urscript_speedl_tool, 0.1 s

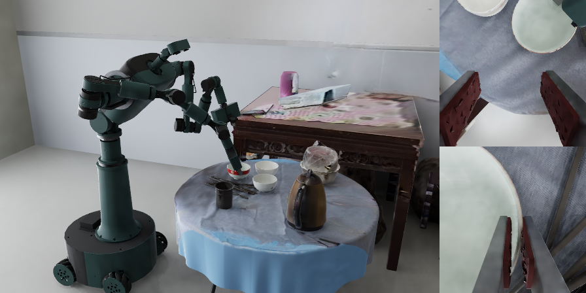R 101 824 1886, 36 91 21, 17 16 -97, 5. L 64 669 2036, 30 94 -13, -75 16 -64, 42. Camera 880, 0 34 94, 100 0 0

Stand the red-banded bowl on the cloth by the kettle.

speedl(in_tool([0.017, 0.036, -0.070, -0.07, 0.00, 0.14]), a=5) # right
rq_move(255) # right
speedl(in_tool([0.000, 0.000, 0.000, 0.00, 0.00, 0.00]), a=5) # left
rq_move(132) # left
